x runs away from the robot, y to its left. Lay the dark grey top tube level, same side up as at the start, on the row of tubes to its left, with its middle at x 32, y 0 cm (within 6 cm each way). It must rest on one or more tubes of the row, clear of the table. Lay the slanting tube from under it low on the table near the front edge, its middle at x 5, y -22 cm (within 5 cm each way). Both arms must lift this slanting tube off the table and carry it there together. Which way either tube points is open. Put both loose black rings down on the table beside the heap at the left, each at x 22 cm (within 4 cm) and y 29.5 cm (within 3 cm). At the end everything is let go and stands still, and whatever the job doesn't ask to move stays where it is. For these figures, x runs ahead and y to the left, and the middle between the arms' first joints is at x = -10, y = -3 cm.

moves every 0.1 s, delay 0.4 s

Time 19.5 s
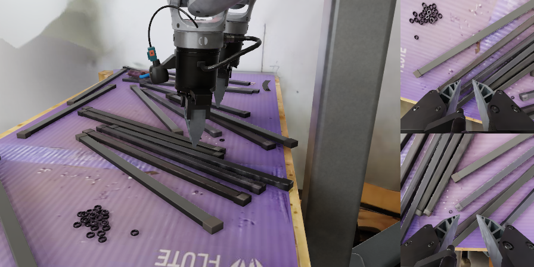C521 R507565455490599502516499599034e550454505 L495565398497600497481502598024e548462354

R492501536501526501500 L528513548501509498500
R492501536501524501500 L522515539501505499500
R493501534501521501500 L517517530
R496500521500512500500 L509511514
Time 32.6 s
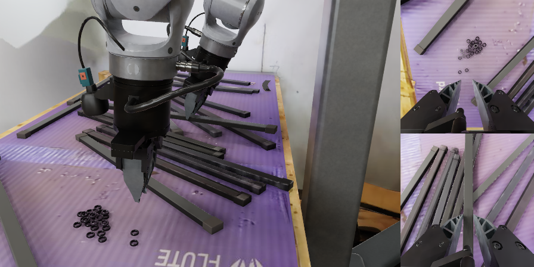C521 R489569445466593515540500592020e547460485 L479567356493600501515500599024e532447332

R478514484500496501490
R490515489
R497511493
R499506497500500500516
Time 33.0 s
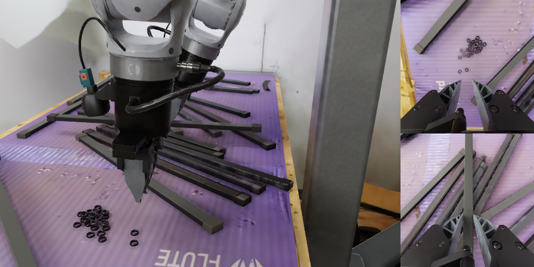C521 R478570438463593506517500599020e540458478 L479567356494600501515500599024e531446332

R501502497500500500516
R500499496500500500512 L509498516501504500500
R501499498 L517496531501508500500
R502487500 L527495545502513499512
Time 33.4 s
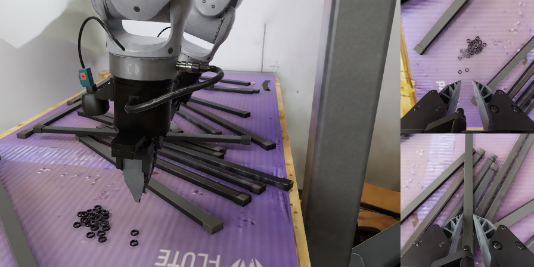C521 R474576435463593506515500599021e537457466 L479567356493600501515500599024e531446332

R502474503 L530495550502516498512
R507475524498508498500 L531495553503518498506
R514480542498516496500 L531494554503518499500
R520490553499521495500 L531494553503519499500
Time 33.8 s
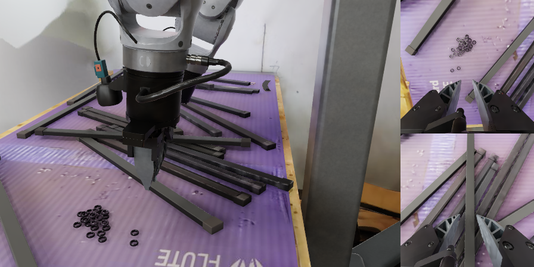C521 R474575434463593506515499599034e537457467 L483565364493600502522500597027e533446331

R522498553498523495500 L531494555503519498500e492506512
R522501551498524494500 L529494554503519498500e489507516
R521501550498525493500e522502522 L527494555503519499500
R520500548498525494500e522501520 L527498555503518499500
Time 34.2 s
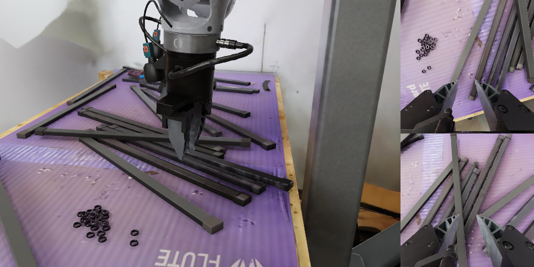C521 R477566442466594509525500597034e540457483 L493563381495600505543498590035e534448333

R523501549497525494500 L527501556503518499500
R523501551498524494500 L525505555503517499500
R522501554499523494500 L524508555503516499500e483510541
R517509540499516496500 L522512554501511499500e486510547
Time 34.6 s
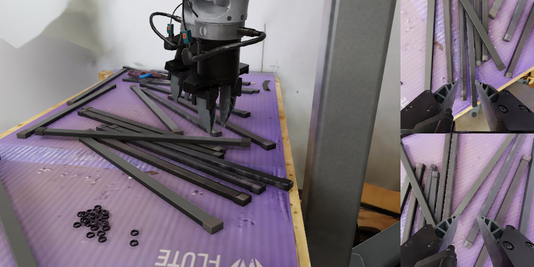C521 R486565464480597516561499580034e548457496 L506561405500600509568493573035e530452340

R512517529500509498500 L518514553500507500500
R508513512500504499500 L516513547501503500500
R504504502 L514512538
R500500497 L509507519
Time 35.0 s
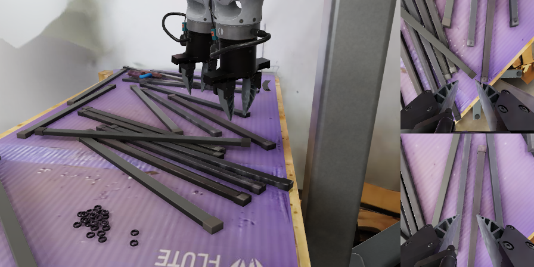C521 R494565483493598518583496556034e554456503 L517564427504599513583490555035e527457355

R500500498 L505502507
hold
hold
hold
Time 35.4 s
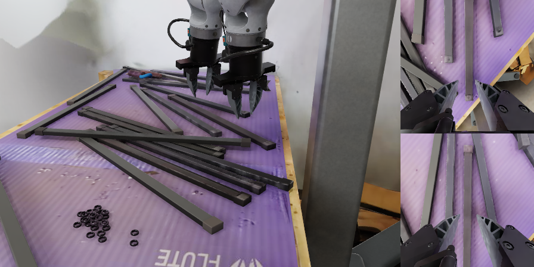C521 R497569489495598519586494551034e555456503 L522568443504599513585489552035e527460371

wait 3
R500507500 L502507499
R500514500 L504514498
R500517500 L504517497
R500518500 L503517498
R500515500 L501515499
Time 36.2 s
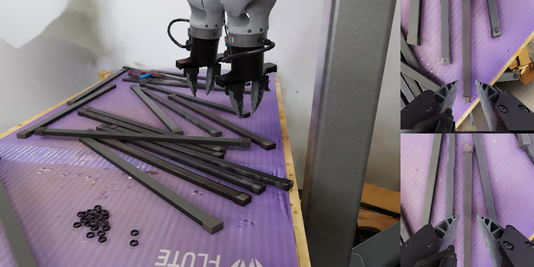C521 R497569488495598518586495551034e555457503 L523569444505599513585489552035e527460373

R500512500 L501512500
R499508499 L500508500
R500506500 L500506500
R500503500500499500493 L500504500500500500493
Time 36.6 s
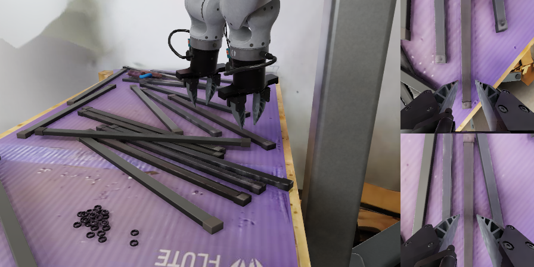C521 R497575488495598518586495551034e553458499 L524575444505599513585489552035e528461376

R500501501500499500494 L500502500500500500493
R500500501500499500468 L500500500500500500468
R500500501500500499471 L500499500500501500471
R500500501500500499481 L500499500500501500481
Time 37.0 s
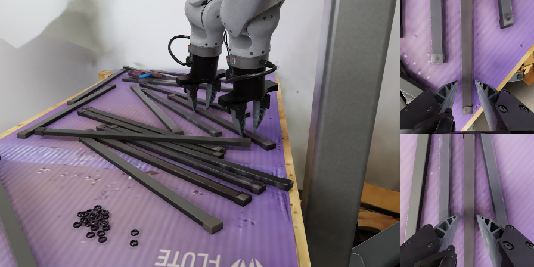C521 R497579488495598518586495551034e551459495 L524579443505599513585489552035e529461379

R500499501500500500480 L500499500500500500481
R500493502500500500480 L501492501500500500481
R500487502 L501486501
R500483502 L500482501e491497486
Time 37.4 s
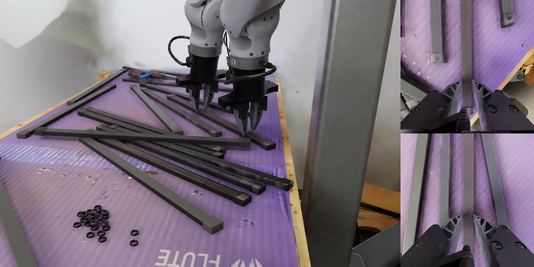C521 R497579488496598517586495551020e551459495 L524579443505599513585489551021e529461379

R500481502 L500481501e490496486
R499488503 L499488501
R499496502 L499496501
hold
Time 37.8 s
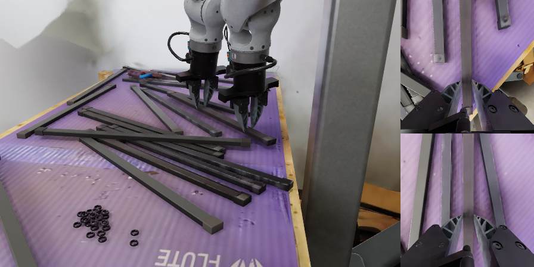C521 R497576488496598517586495551020e552458498 L524576443504599512585490551021e528461377

hold
hold
hold
hold
